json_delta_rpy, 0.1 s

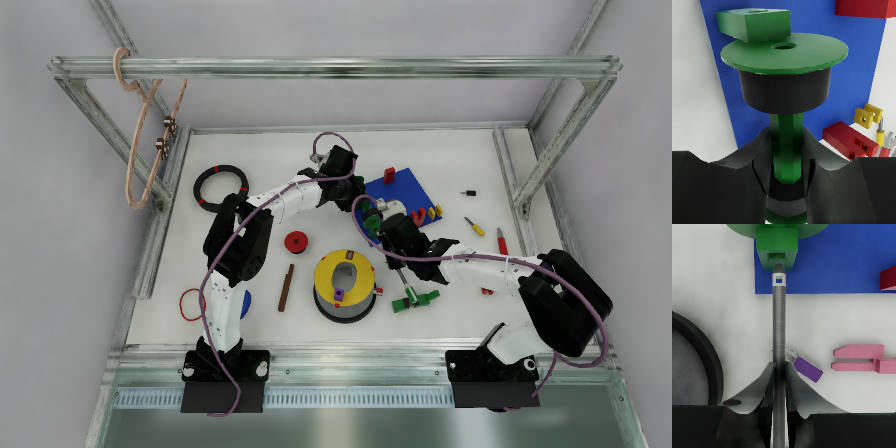R 275 -95 66, 64 24 -73, 37 -93 1, 10. L 428 -30 78, 48 -37 -79, 30 -78 54, 22. Camera -167 16 969, 51 3 -86, -1 -100 -4

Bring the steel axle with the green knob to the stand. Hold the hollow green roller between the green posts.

{"right": {"grip": 0.00}, "left": {"position": {"x": 0.2, "y": -0.1, "z": 4.5}, "rotation": {"roll": 0.1, "pitch": -0.5, "yaw": 0.0}, "grip": 0.10}}
